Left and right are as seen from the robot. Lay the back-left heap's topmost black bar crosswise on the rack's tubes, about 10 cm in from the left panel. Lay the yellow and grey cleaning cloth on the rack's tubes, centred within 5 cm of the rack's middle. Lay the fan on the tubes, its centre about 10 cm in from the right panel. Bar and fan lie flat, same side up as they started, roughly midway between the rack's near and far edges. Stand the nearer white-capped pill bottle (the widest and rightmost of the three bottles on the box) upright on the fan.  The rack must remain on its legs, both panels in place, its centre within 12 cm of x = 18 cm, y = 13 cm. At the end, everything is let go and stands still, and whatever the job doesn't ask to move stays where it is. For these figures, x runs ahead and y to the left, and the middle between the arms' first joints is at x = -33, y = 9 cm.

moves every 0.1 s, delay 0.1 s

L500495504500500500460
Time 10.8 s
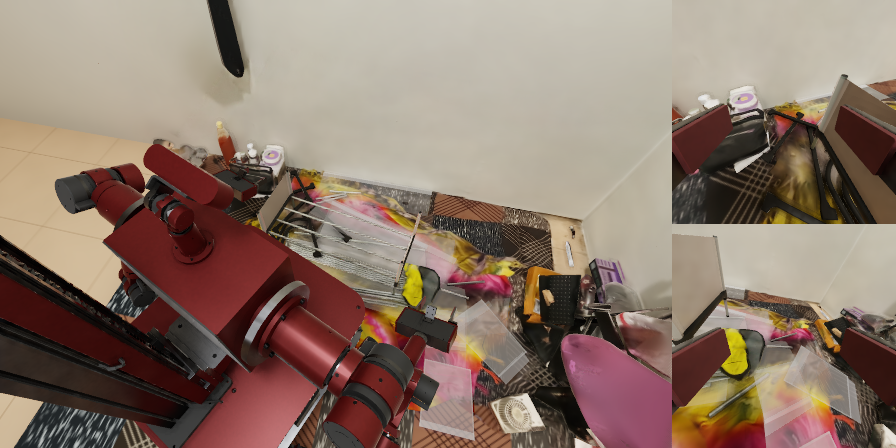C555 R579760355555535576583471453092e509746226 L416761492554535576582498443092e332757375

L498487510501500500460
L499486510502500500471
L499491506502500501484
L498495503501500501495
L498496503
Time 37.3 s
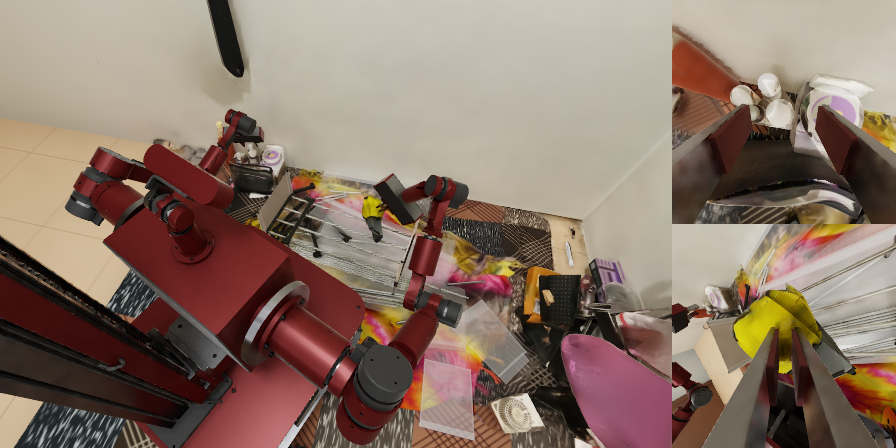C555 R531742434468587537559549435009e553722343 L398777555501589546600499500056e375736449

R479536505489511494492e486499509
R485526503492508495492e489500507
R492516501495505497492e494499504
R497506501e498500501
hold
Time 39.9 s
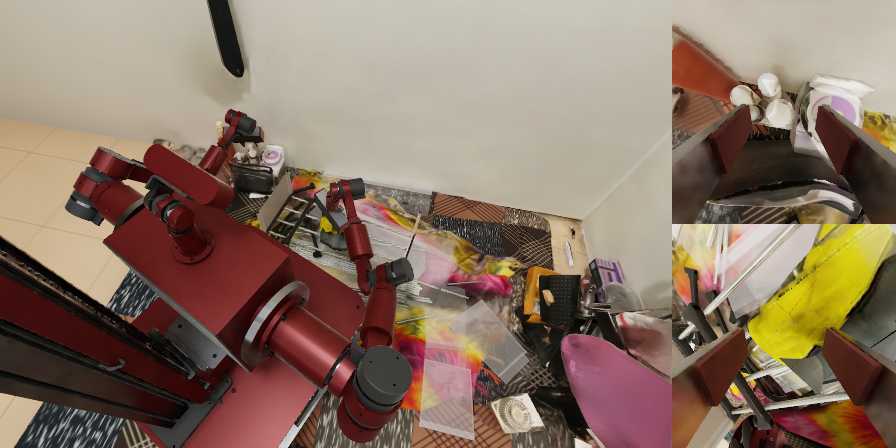C555 R490781449494596528558526422072e523720356 L398777555501589546600499500056e375736449

R500500500500500500509
hold
hold
hold
R502496499e502501499
R506484495e505501499
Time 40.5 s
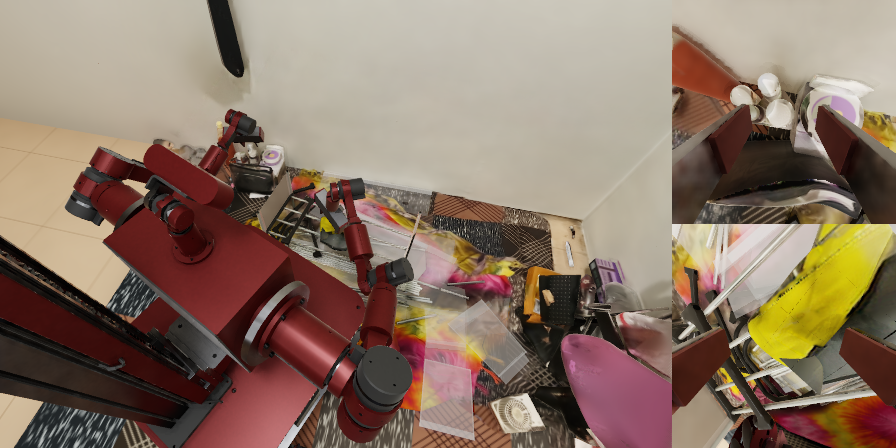C555 R491781448494596527557526422091e525720356 L398777555501589546600499500056e375736449

R514469491499499501500e510500498
R524455487e513498498
R535444482499500501500e516498497
R545438476499502501500e519497497
R554435469499504501500e521496496
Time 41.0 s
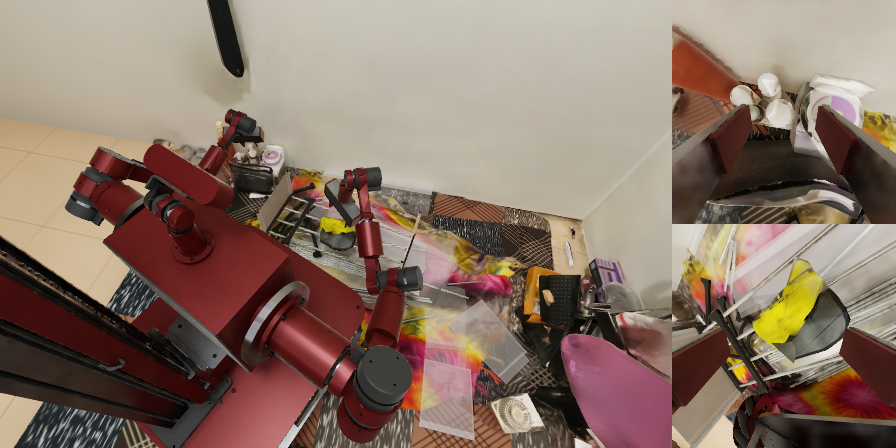C555 R505756440492596526557526422091e531720354 L398777555501589546600499500056e375736449

R559437463500505501500e522496495
R559443458500507501500e522496494
R555451456500508501500e520496495
R545462459500507501500e517497495
R533473466500506501500e513497496
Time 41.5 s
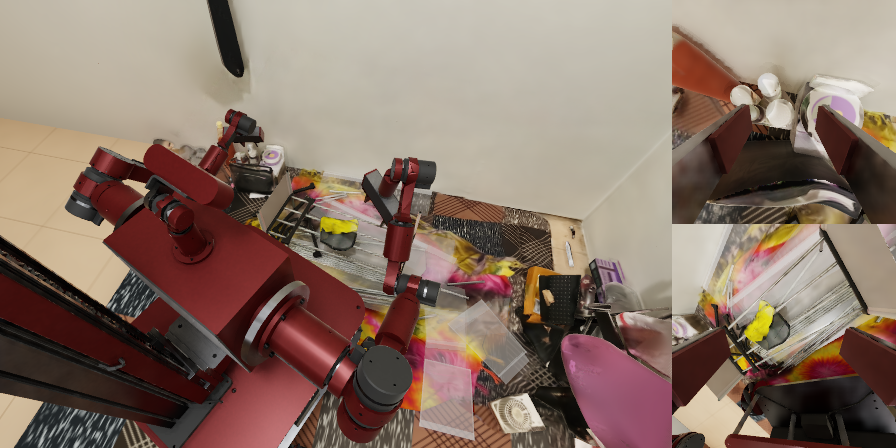C555 R533727419493596526548526416091e541718352 L398777555501589546600499500056e375736449

R520485479500504500500e508498497
R508495492e503499499
R501499499
hold
hold
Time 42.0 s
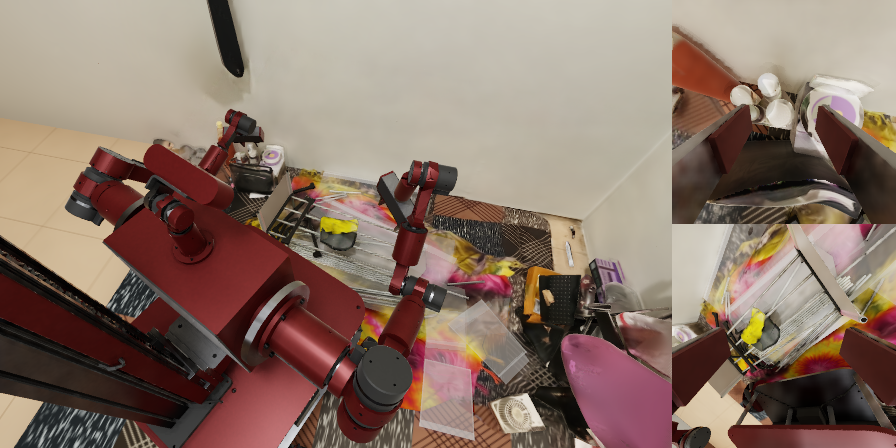C555 R539724414494596526544526414091e544719349 L398777555501589546600499500056e375736449

hold
R505504498500502502500e501503497
R518514493499508505500e505510489
R536528485498517509500e509520479
R554543475497525512500e512529467
R569558460496531514500e514535455
R580569441494536514500e515538444
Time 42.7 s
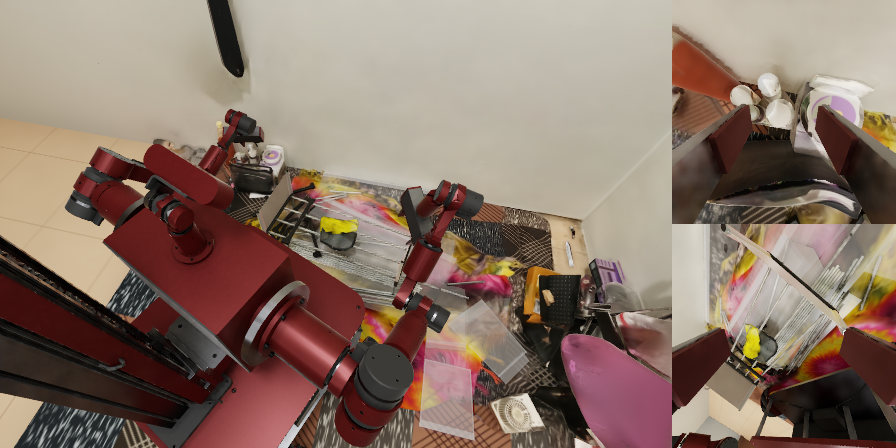C555 R561740404486595527508528404091e548729336 L398777555501589546600499500056e375736449

R587577419491541513500e515538435
R589580398490544511500e513534427
R586577378488544508500e511530421
R578569361487543505500e510522419
R542536416492524501500e504511452
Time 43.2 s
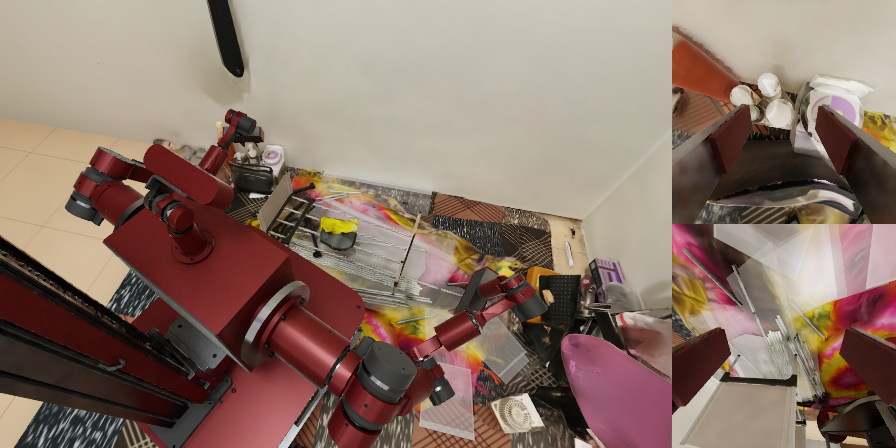C555 R602776356487597521439509422091e555744305 L398777555501589546600499500056e375736449

R536527413491522500500e504506454
R546530378489531499500e505505438
R545524363487532497500e504501432
R533512384489526496500e503497445
R522504413491519497500e502496460
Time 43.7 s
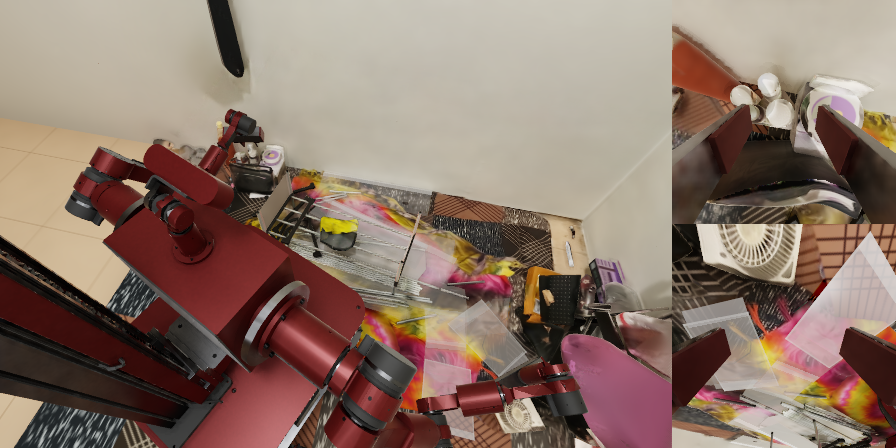C555 R626792292498600505406500466091e557747274 L398777555501589546600499500056e375736449

R511500449495510498500e502496476
R504499481498503499500e500499491
R501500496
hold
hold
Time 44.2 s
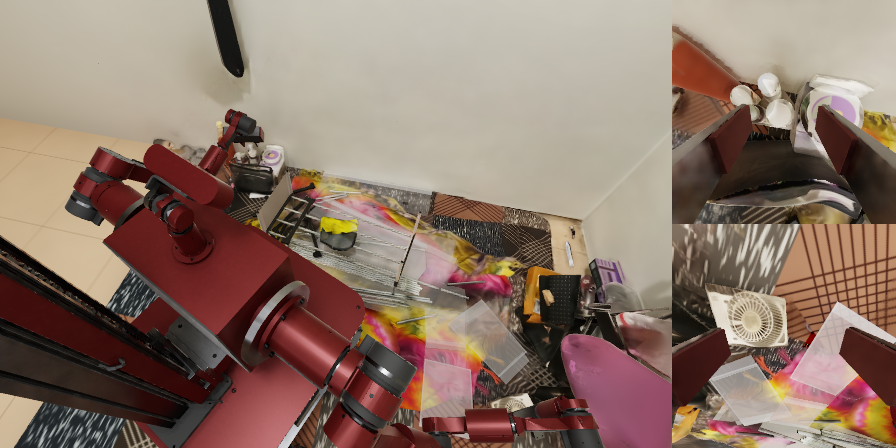C555 R629792278500600500403500475091e559746267 L398777555501589546600499500056e375736449

hold
R505505500500501500500e502500505
R517517499501503499500e506498515
R527532501501505499500e510496527
R528543507500503500500e513494535
R522546514e514492537
R514540519500498501500e511492531
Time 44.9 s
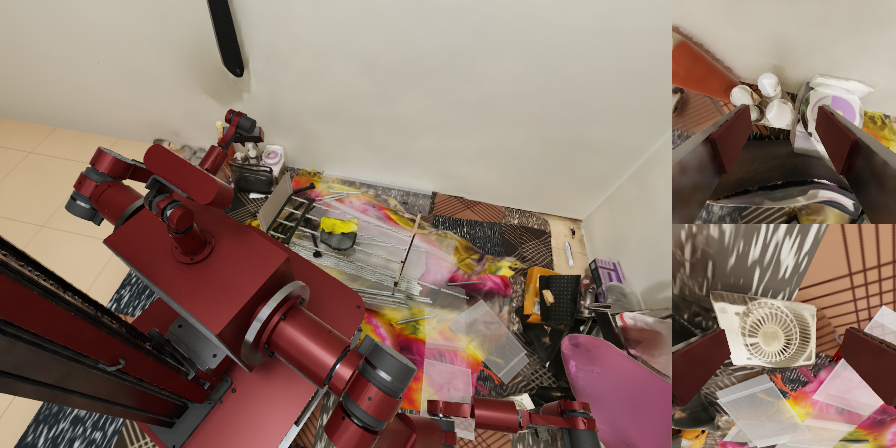C555 R641809280501600500402501480091e562744277 L398777555501589546600499500056e375736449

R507526516500497501500e508493520
R503509507e504497508
R501501502
hold
hold
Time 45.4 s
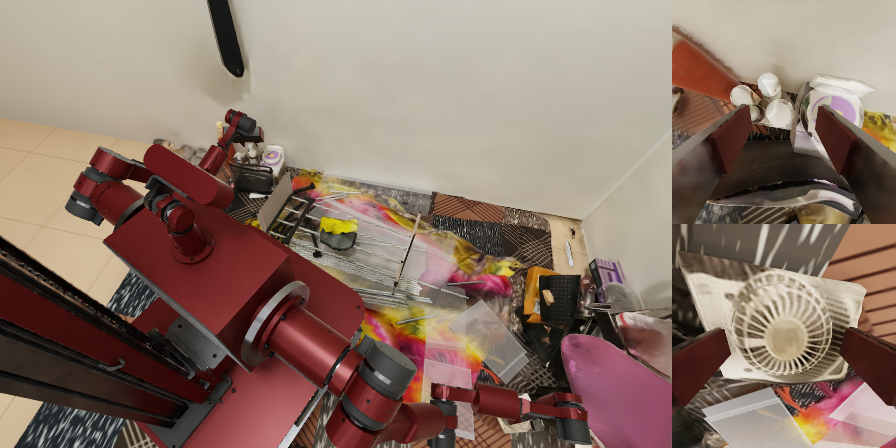C555 R643815285500600500403500477091e565743284 L398777555501589546600499500056e375736449

hold
R500502500
R500503499
R500503499
R500503500
R500503500
R500503499
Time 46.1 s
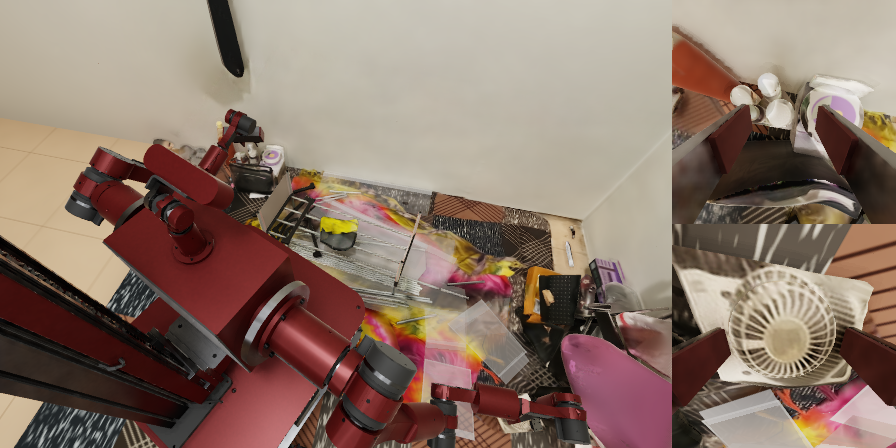C555 R643817285500600500403500477091e565742284 L398777555501589546600499500056e375736449

R500503499
R500503500
hold
R500501500500500500460
R500500500500500500460
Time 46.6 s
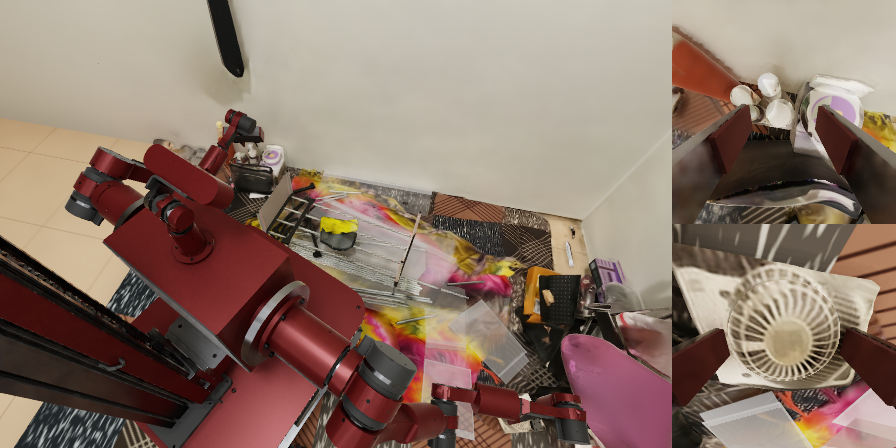C555 R644817285500600500403500477087e565742284 L398777555501589546600499500056e375736449

R500500500500500500460
R500500499500500500460
R500500500500500500460
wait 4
R498497501499500501490e501499502
R492490505497498503490e499500509
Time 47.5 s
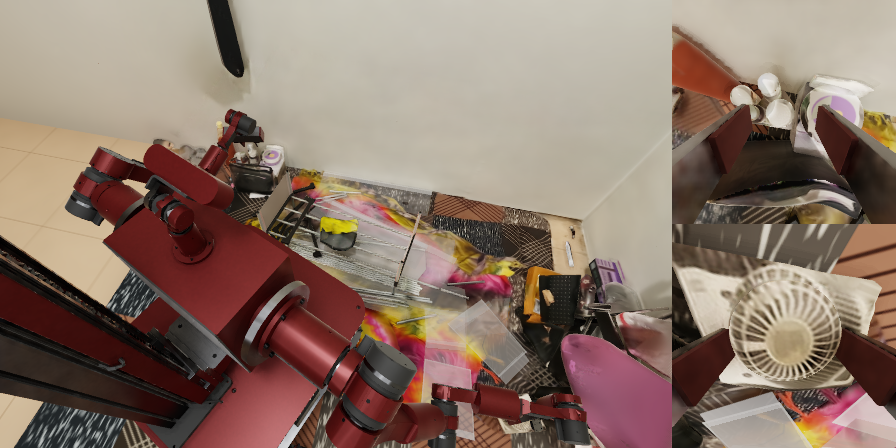C555 R643817284500600500403500477083e564742286 L398777555501589546600499500056e375736449

R484479510495497504490e496501518
R477469515494496506490e493501525
R470460518492497507490e492500531
R466452521492499507490e490499535
R461448524493500507490e489497536
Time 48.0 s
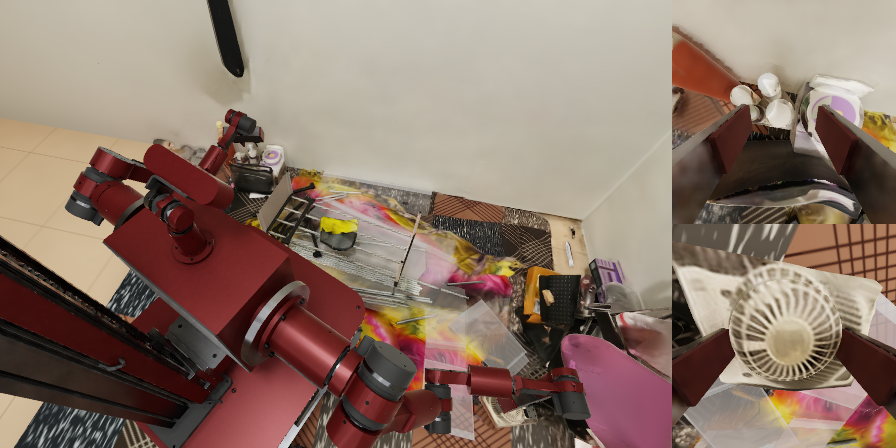C555 R629800291488598486405485473083e561742297 L398777555501589546600499500056e375736449

R460447525494502506490e489496535
R460451525496504505490e490495532
R463457523498505504490e491495527
R471467519499504503490e493495521
R483481512499502502490e496497513
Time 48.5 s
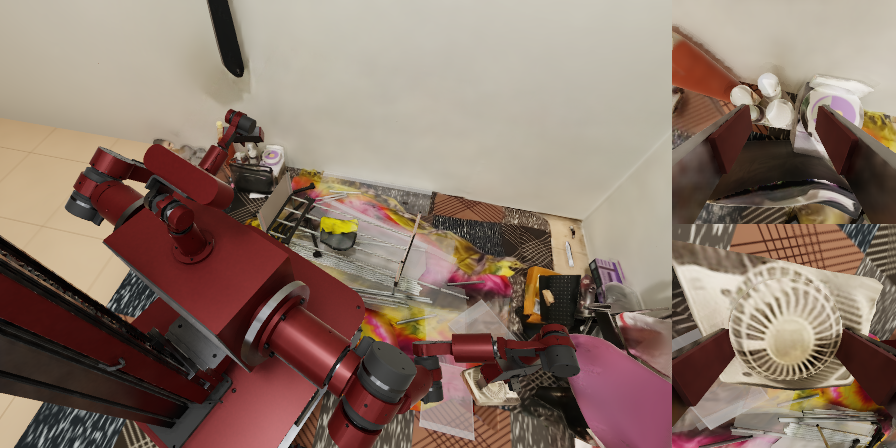C555 R610776303478596481405474481082e556740311 L398777555501589546600499500056e375736449

R493493505e499499505
R498498501
hold
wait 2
R501499508501499499490e500499502
R504495530504495498490e499496509
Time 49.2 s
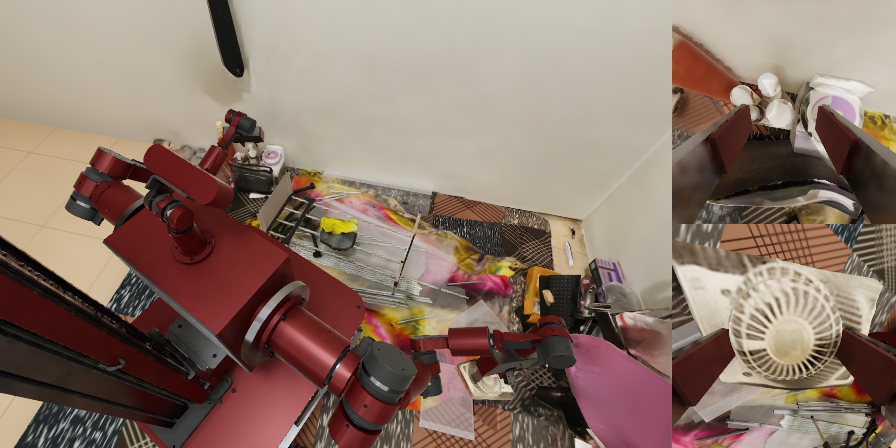C555 R608774305478595480405474481082e555739316 L398777555501589546600499500056e375736449

R504488560508490496490e497492519
R500480588511486494490e495488528
R492471608513482492490e493485534
R480462621514479492490e491481538
R464454626514477493490e491477540
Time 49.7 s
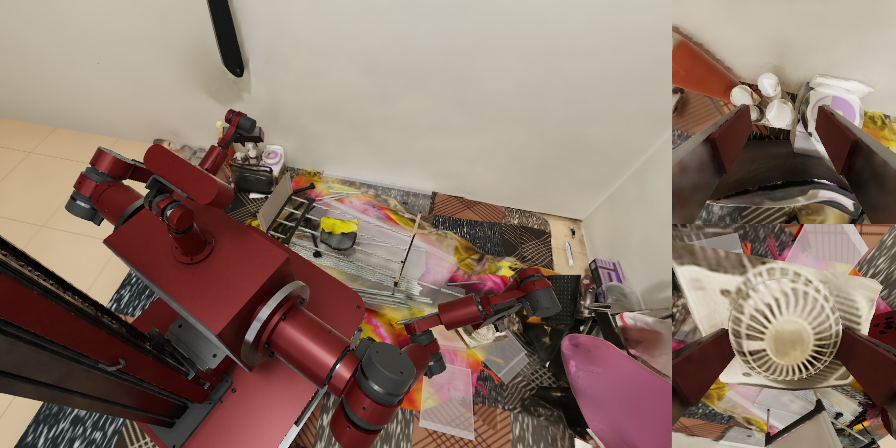C555 R606764346491599494411489456082e553734326 L398777555501589546600499500056e375736449

R448448623514476494490e490474540
R434446612513475495490e489473539
R424448598510475495490e488472537
R420453579507477495490e488472533
R422460560505480496490e489473529
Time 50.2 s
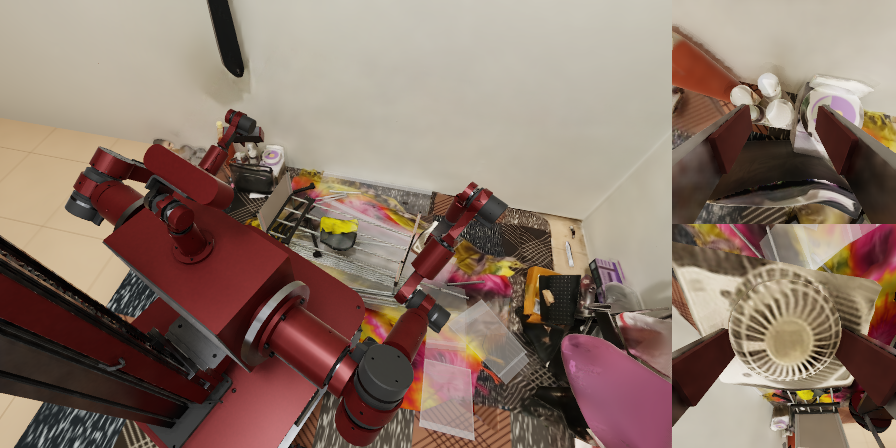C555 R570735408500599515442512420082e547720347 L398777555501589546600499500056e375736449

R430469543503483497490e490476524
R442478529501486497490e492480519
R458485518500490497490e494484514
R475492509500494498490e496490508
R491497503e498496503
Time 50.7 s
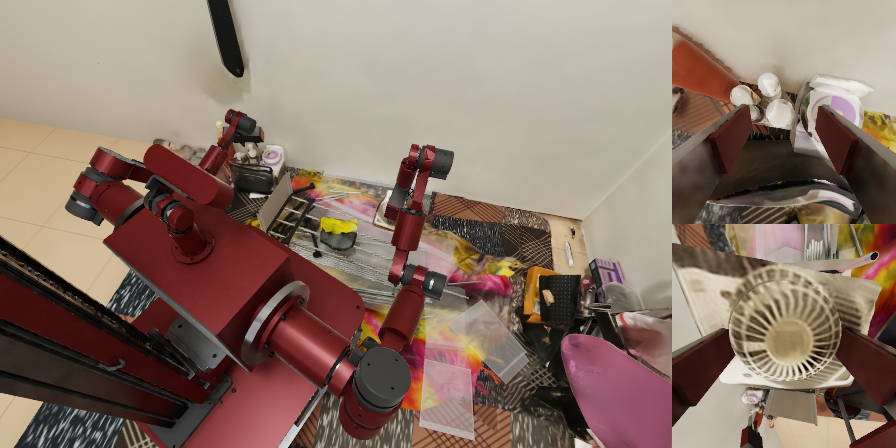C555 R543725422501598518461516409082e543710356 L398777555501589546600499500056e375736449

hold
hold
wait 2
R500511505499501500490e498502500
R500541514496501501490e492511496
R499577519493500502490e487520492
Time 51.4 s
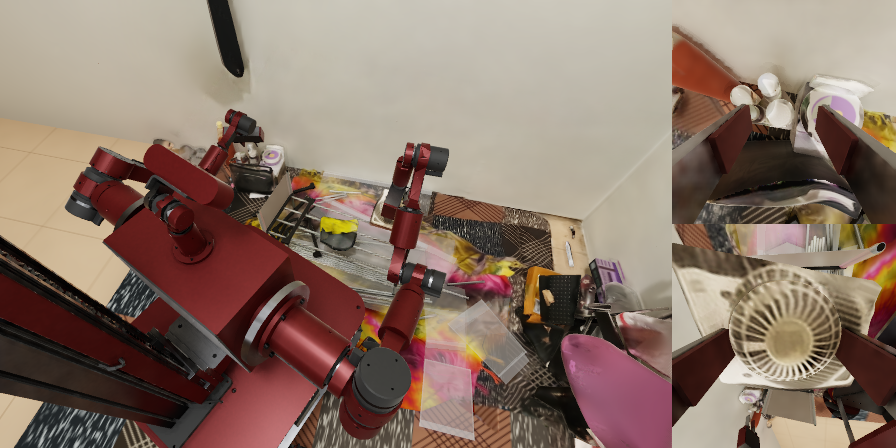C555 R543731425501599516461514409082e541712356 L398777555501589546600499500056e375736449

R497604515491500501490e483526489
R495613504490500500490e481526488
R493600494491499500490e483521489
R494565492494499500490e489513493
R497526496e496505497
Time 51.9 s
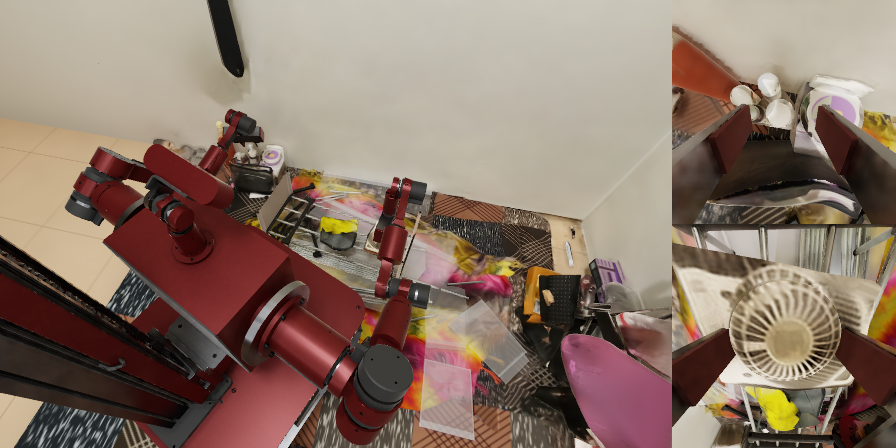C555 R540782426499600499461499408082e534722351 L398777555501589546600499500056e375736449

R500504500
hold
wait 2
R500502500
R500503500
R500503500
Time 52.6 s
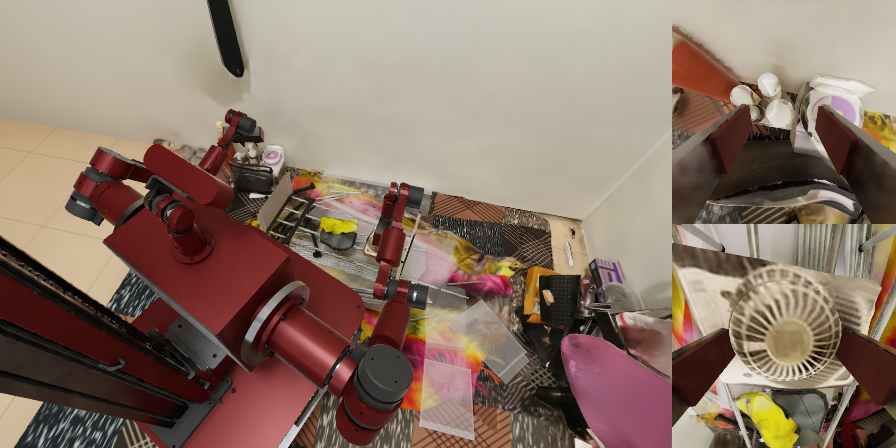C555 R541783427500600500461499408082e533723350 L398777555501589546600499500056e375736449

R500503500
R500503499
R500502498
R500502498
R500502498
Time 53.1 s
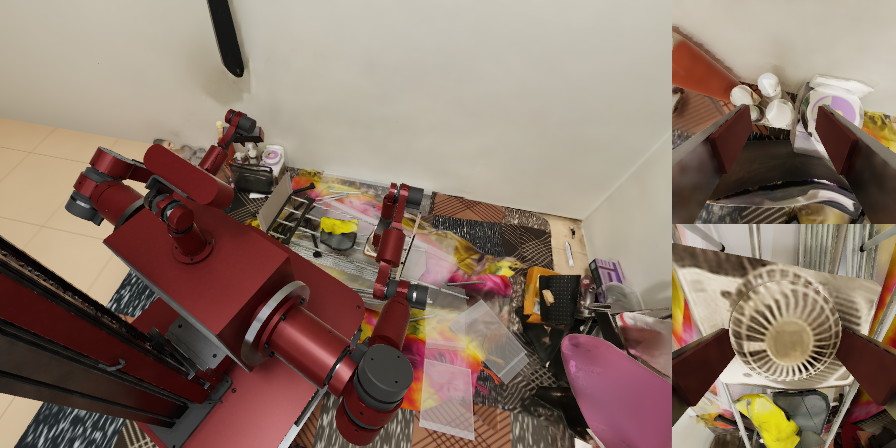C555 R540784427500600500461500408082e533724350 L398777555501589546600499500056e375736449

R500502498e494503499
R500503498e493503499
R499502498
R500501500500500500514
R500501500500500500510
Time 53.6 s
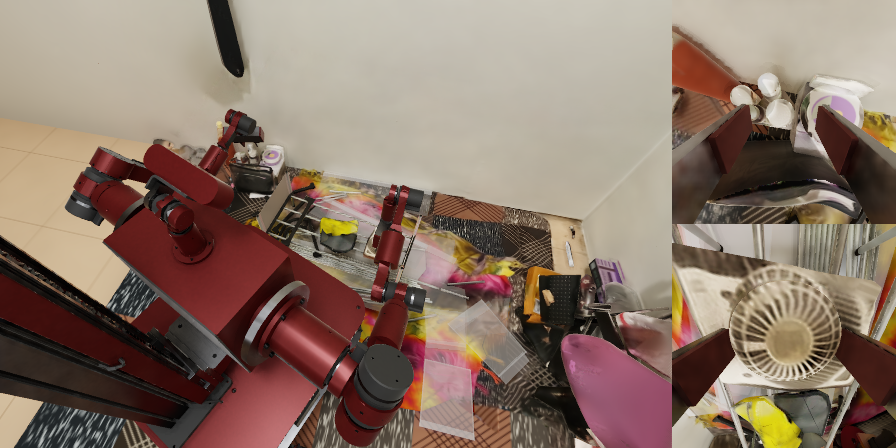C555 R541784426500600500462500408085e532725349 L398777555501589546600499500056e375736449

R500500500500500500506
hold
hold
hold
R500491500e499499501
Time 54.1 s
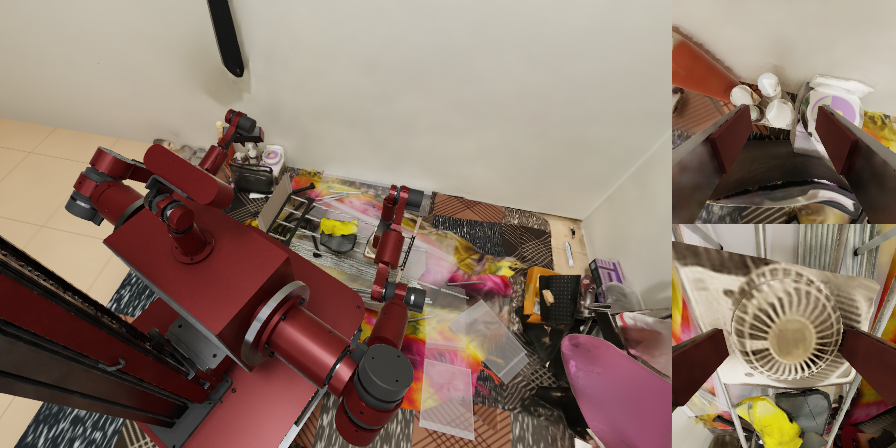C555 R541784426500600500462500408093e531724350 L398777555501589546600499500056e375736449

R500466499e499494505
R499439495500499499500e499489509
R498424490e499486511
R497424484e498485512
R497436482500501501500e498486510
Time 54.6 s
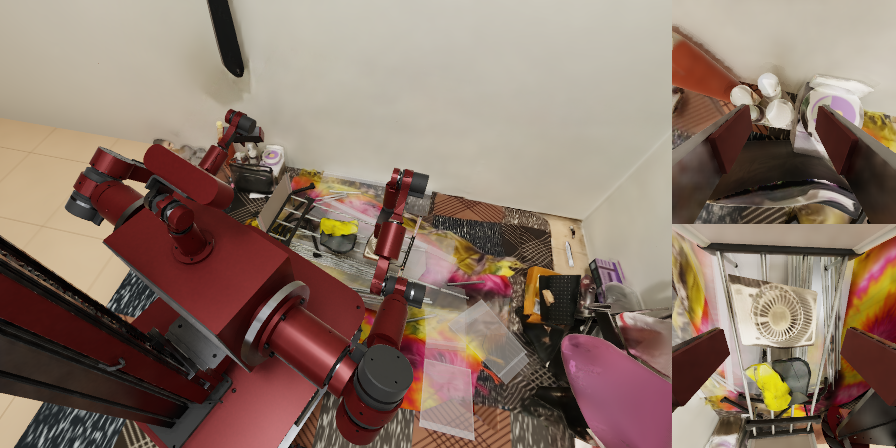C555 R540755421500600499462499407093e531720353 L398777555501589546600499500056e375736449

R498459487e499491506
R499484494e499497502
R500497499
hold
hold
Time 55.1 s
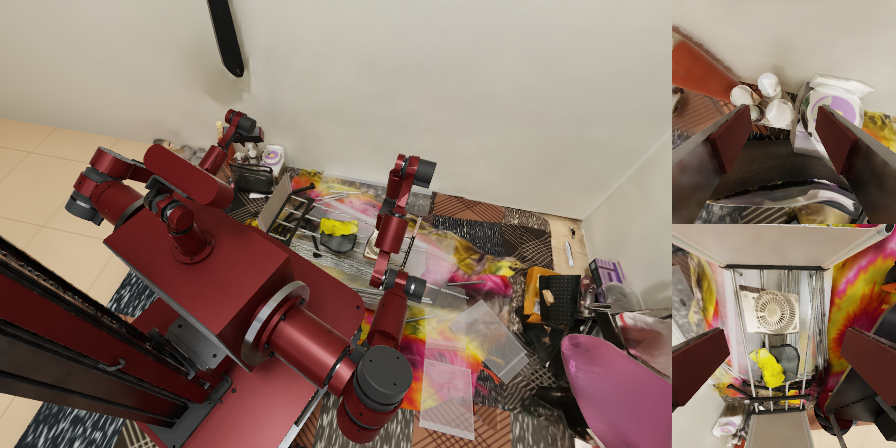C555 R539744418500600499461499408093e532717355 L398777555501589546600499500056e375736449

hold
R507497498501502500500e501502498
R526490492504506500500e507503495
R550483481506512499500e514506491
R571480465507519499500e520507488
R582480449508525499500e524509484
R583483434507528500500e526509482
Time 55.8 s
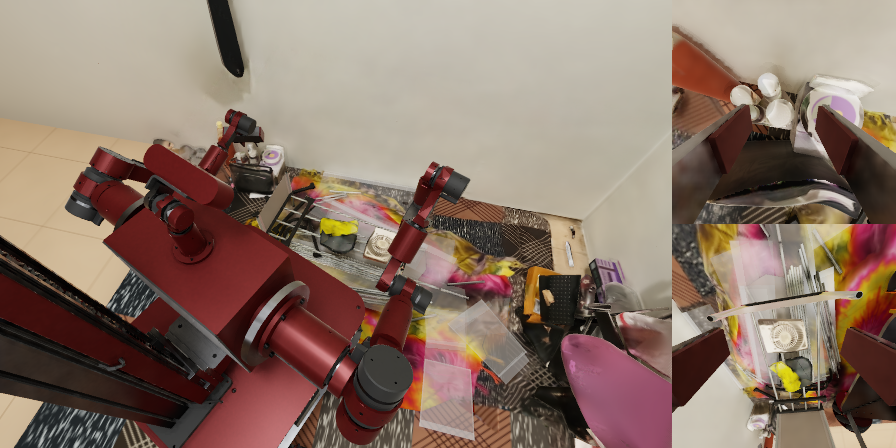C555 R563736407502600509443509418093e537719352 L398777555501589546600499500056e375736449

R576488424506529501500e525508482
R561493424505527501500e522507483
R543497435503522501500e518505485
R524499459501514501500e511503491
R508500484500505501500e504501497
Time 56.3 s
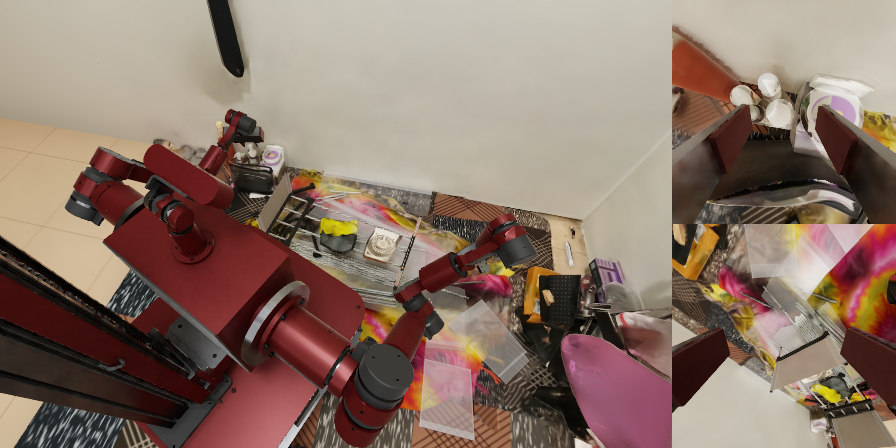C555 R596732371507598516412513455093e548722344 L398777555501589546600499500056e375736449

R501500497
hold
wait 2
L501516505e490501503
L498547510e473502507
L493554508e469503507
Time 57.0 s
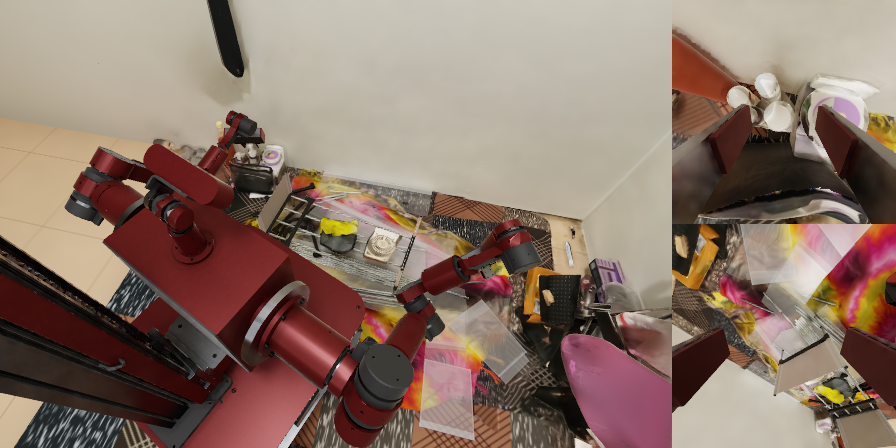C555 R596732370506599516412513455093e549722343 L398786557501588547600499500056e372736450

L492529503e484501503
L497506501
hold
hold
hold
L500500500500500500493
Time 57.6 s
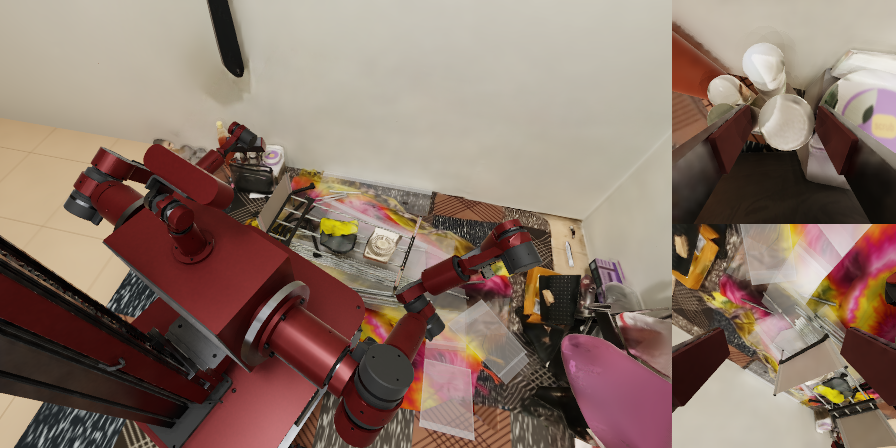C555 R596732370506599516412513455093e549722343 L396794558500589546600500500056e366737451

L500500500500500500493
L500500500500500500487
L500500500500500500487
L500500500500500500487
L500500500500500500487
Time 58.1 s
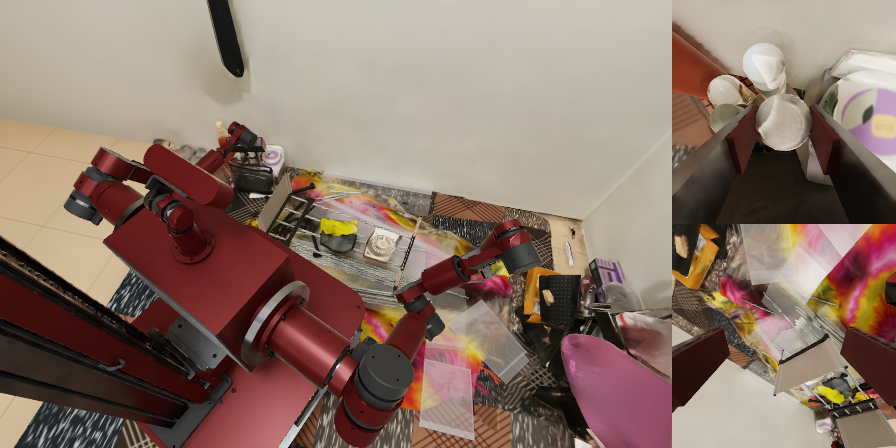C555 R596732370506599516412513455093e549722343 L396794558500589546600500500041e366737451

L500500500500500500487
L500500500500500500493
L500500500500500500493
L500500500500500500493
hold
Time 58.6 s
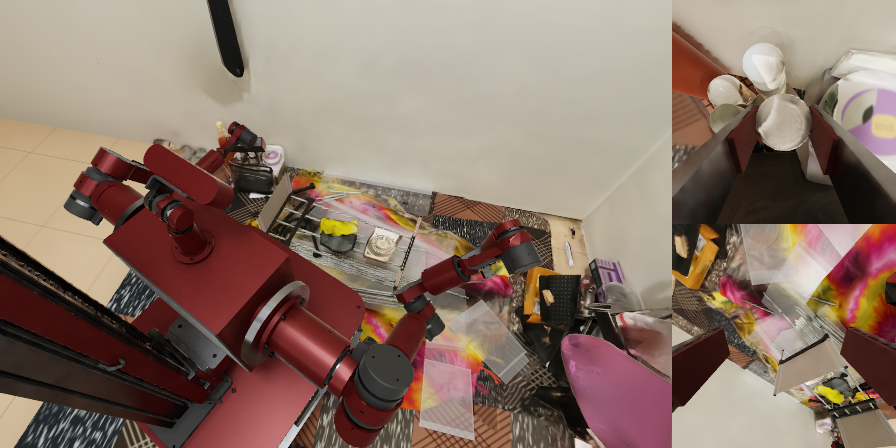C555 R596732370506599516412513455093e549722343 L396794558500589546600500500041e367736451

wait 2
L501494500e501499501
L502476499e505497502
L503455498500501501490e510495503
L502439494e514493504
L499432489e515493503
